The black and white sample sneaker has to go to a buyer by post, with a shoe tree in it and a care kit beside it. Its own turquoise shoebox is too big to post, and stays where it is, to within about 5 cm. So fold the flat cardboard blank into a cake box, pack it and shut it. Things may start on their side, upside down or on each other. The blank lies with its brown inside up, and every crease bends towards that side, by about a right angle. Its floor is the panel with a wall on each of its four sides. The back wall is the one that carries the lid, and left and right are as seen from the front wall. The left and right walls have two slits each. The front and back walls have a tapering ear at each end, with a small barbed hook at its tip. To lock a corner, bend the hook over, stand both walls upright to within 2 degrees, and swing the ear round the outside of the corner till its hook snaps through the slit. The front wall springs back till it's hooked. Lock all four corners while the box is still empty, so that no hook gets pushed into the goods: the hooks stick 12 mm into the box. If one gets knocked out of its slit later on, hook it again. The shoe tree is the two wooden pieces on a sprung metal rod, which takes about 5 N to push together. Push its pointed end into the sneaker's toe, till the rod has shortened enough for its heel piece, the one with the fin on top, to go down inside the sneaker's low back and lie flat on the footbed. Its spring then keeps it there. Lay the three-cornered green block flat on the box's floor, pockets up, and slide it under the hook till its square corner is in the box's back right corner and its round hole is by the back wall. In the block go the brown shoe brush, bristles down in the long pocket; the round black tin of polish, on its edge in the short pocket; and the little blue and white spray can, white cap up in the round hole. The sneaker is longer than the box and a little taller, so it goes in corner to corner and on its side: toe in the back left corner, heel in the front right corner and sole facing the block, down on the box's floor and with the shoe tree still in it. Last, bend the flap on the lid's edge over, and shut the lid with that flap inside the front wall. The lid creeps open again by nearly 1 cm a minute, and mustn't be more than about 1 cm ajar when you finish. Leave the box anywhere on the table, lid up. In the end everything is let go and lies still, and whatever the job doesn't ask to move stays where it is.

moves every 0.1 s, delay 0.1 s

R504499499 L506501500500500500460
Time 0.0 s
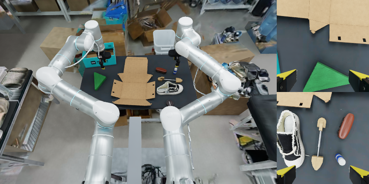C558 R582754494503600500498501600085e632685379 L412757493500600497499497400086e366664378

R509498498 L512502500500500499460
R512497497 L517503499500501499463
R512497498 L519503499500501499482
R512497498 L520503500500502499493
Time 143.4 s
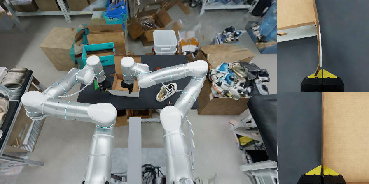C558 R476794438499600501510499599002e600695418 L411799448500600500471500404000e351679345

R502504499 L507498500500504500500
R502504499 L506499500499505500500
R502504499 L506499500499504500500
R502504499 L506499501500503500500
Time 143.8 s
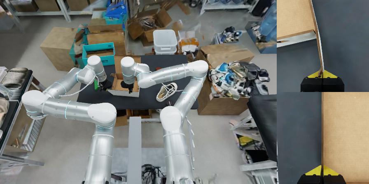C558 R476794438499600501510499599002e600695418 L413799448500600500466499406000e351678346

R502504499 L505499500500503500500
R502504499 L504499500500504500500
R502504499 L505499500500504500500
R502504499 L506500499500503500500
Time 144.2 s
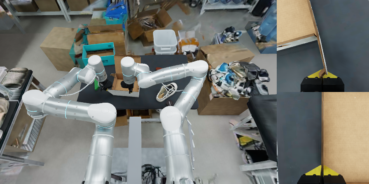C558 R476794438499600501510499599002e600695418 L414799448500600500462499407000e351678347

R502504499 L506500499500504500500
R502504499 L506500499500504500500
R502504499 L506499499
R502504499 L506499499
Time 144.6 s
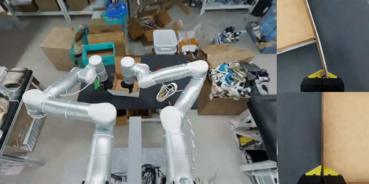C558 R476794438499600501510499599002e600695418 L415799448500600500459499409000e351678348

R502504499 L506499499
R502504499 L504500499
R502504499 L503500499
R502504499 L502500500
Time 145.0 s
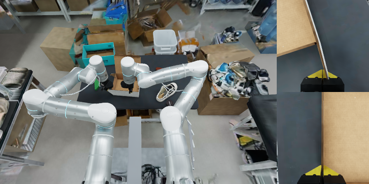C558 R476794438499600501510499599002e600695418 L416799448500600500458499409000e351678348

R502504499 L502500500
R502504499 L502500499
R502504499
R502504499
R502504499
R502504499
R502504499
R502504499
R502504499
R502504499
R502504499
R502504499 L496501499500492500500
R502504499 L493503498500485500500
R502504499 L492503495500483500500
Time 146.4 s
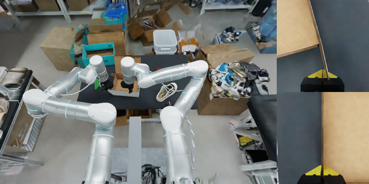C558 R476794438499600501510499599002e600695418 L416799448500600500465500406000e351678348

R502504499 L492503492499482500500
R502504499 L495502491499482500500
R502504499 L497501492500482500500
R502504499 L501501495500482500500
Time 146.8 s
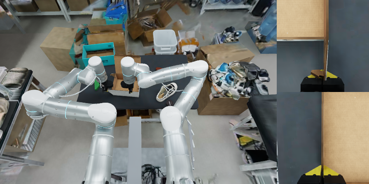C558 R476794438499600501510499599002e600695418 L414799446500600500492500400000e351678346

R502504499 L502501498499482500500
R502504499 L504501503499491500500
R502504499 L505501507
R502504499 L503501507
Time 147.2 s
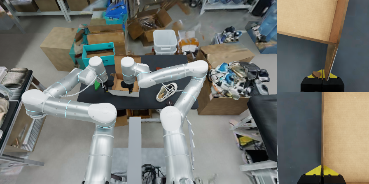C558 R476794438499600501510499599002e600695418 L415799446500600499510499401000e352677346

R502504499 L504500507
R502504499 L505500507
R502504499 L506500507
R502504499 L506500506
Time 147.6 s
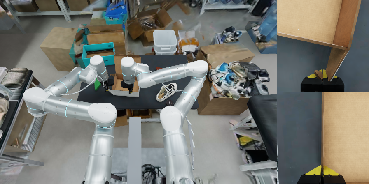C558 R476794438499600501510499599002e600695418 L416799449499600499510499401000e352677350

R502504499 L505500503
R502504499 L505500503
R502504499 L505500503500501499500
R502504499 L505500504
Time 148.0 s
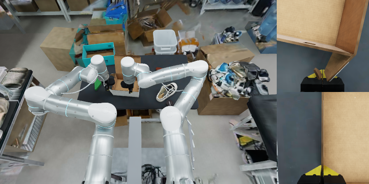C558 R476794438499600501510499599002e600695418 L418799450499600499510499400000e352678352

R502504499 L505500503500501499500
R502504499 L505500503
R502504499 L505500503500501500500
R502504499 L505500503
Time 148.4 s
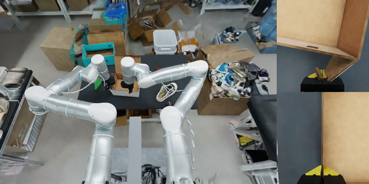C558 R476794438499600501510499599002e600695418 L418799451500600500508500400000e352678353

R502504499 L503500502
R502504499 L503500502500502500500
R502504499 L503500502500503499500
R502504500 L503500502500503499500
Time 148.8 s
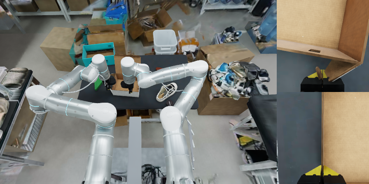C558 R476794438499600501510499599002e600695418 L420799452500600500506500400000e353678355

R502504500 L503500502499502500500
R502504499 L504500502499502500500
R502504499 L505500503500503500500
R502504499 L504500502500503499500
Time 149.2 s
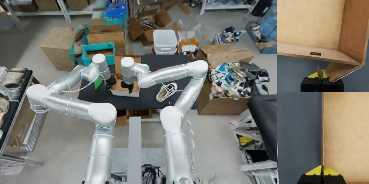C558 R476794438499600501510499599002e600695418 L421799453500600499502499400000e353678356

R502504500 L504500502500503499500
R502504500 L503500502
R502504499 L502500501
R502504499
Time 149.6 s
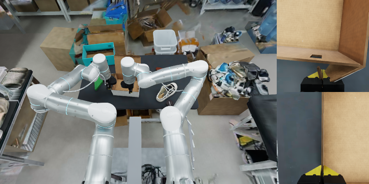C558 R476794438499600501510499599002e600695418 L421799454500600500498500400000e353679356

R502504499
R502504500
R502504500
R502504499
R502504499
R502504499
R502504500
R502504500
R502504499
R502504499
R502504499
R502504500 L504498502500503500500
R502504500 L508496505500506500500
R502504499 L510497506500506501500
R502504499 L509498505500505501500
R502504499 L507499504500503500500
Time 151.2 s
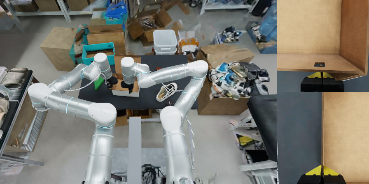C558 R476794438499600501510499599002e600695418 L424799455500600499493499400000e353679359

R502504499 L506499503
R502504499 L505499502
R502504499 L506500501
R502504499 L506500501
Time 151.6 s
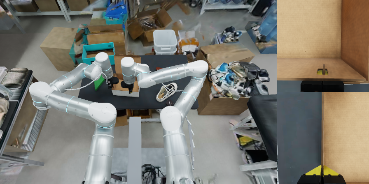C558 R476794438499600501510499599002e600695418 L427799456500600499490499400000e354679361

R502504499 L505499501
R502504499 L504499500
R502504499 L503499500
R502504499 L503499500
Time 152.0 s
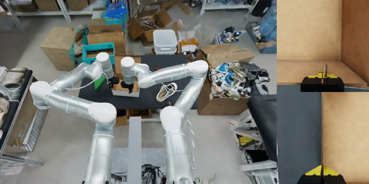C558 R476794438499600501510499599002e600695418 L428799456500600499490499400000e354679362

R502504499 L503499500
R502504499 L501499500
R502504499 L499499500
R502504499 L497499501
R502504499 L496499501
R502504499 L494499500
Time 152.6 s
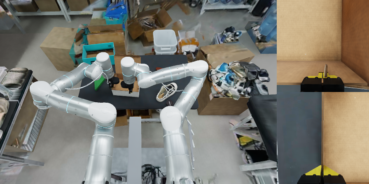C558 R476794438499600501510499599002e600695418 L428799456500600499489499401000e354679362

R502504499 L491499500
R502504499 L489496503
R502504499 L488493506
R502504499 L486491509
